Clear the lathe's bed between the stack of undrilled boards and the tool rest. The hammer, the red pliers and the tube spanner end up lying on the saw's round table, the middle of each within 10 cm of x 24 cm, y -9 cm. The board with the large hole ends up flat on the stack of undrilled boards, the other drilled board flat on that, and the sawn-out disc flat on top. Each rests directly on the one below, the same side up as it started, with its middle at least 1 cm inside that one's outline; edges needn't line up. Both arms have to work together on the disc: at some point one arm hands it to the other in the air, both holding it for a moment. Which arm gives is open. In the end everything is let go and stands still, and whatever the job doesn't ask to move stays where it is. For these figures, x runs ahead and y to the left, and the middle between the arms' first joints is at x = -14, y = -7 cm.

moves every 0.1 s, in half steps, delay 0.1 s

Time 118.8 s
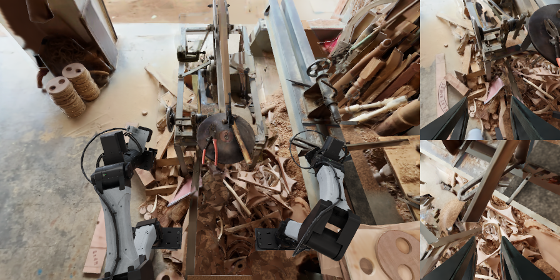C561 R616717352530582550555528422029 L446675341518572567597500474050

R570546499503536494500
R568550499501536494500
R571552497501536492500
R577560497501540494500
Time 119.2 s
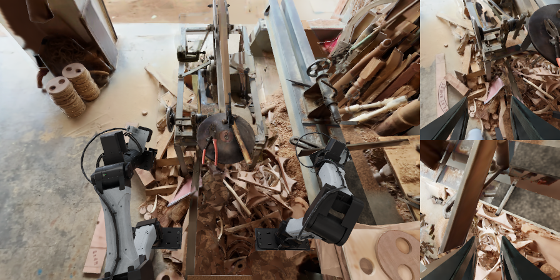C561 R625725353538581544542528414029 L446675341518572567597500474050

R577562497501540494500
R576556499501540492500
R578548504503540490500
R564522506505530490500
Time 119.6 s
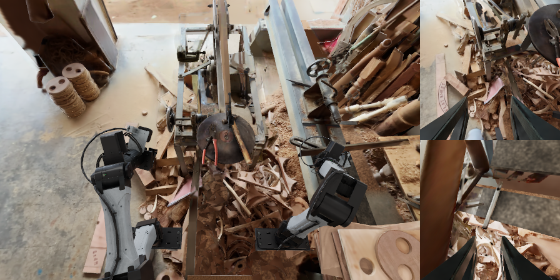C561 R634738353544583535527525407029 L446675341518572567597500474050

R560518506505528490500
R554518503503526490500
R554526501501526492500
R541522494499522494500
